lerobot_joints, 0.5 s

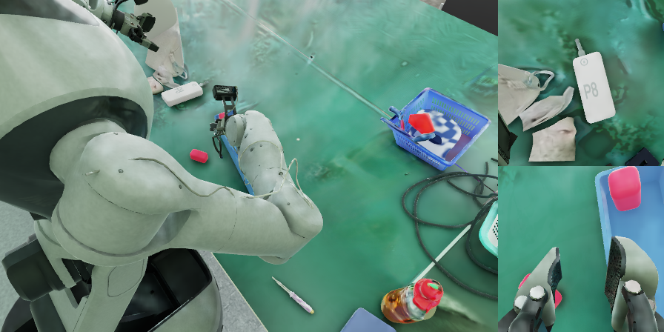R joints -35 -68 5 -83 -24 -6 29, 360 126 91, 10 77 -63, 89 -36 -29, 37. L joints 103 -68 -136 -113 33 -49 -66, 351 445 247, 74 -31 -59, -39 -92 0, 121. Camera 3 -475 847, 36 45 -82, 78 -62 0
{"right_j1.pos": -34.8, "right_j2.pos": -67.9, "right_j3.pos": 5.1, "right_j4.pos": -83.1, "right_j5.pos": -24.1, "right_j6.pos": -6.4, "right_j7.pos": 29.2, "right_grip.pos": 31, "left_j1.pos": 102.6, "left_j2.pos": -68.2, "left_j3.pos": -135.9, "left_j4.pos": -113.0, "left_j5.pos": 32.6, "left_j6.pos": -49.1, "left_j7.pos": -66.5, "left_grip.pos": 100}

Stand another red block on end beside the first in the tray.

{"right_j1.pos": -35.0, "right_j2.pos": -67.2, "right_j3.pos": 7.7, "right_j4.pos": -89.2, "right_j5.pos": -12.6, "right_j6.pos": 9.3, "right_j7.pos": 46.8, "right_grip.pos": 30, "left_j1.pos": 102.6, "left_j2.pos": -68.2, "left_j3.pos": -135.9, "left_j4.pos": -113.0, "left_j5.pos": 32.6, "left_j6.pos": -49.1, "left_j7.pos": -66.5, "left_grip.pos": 100}
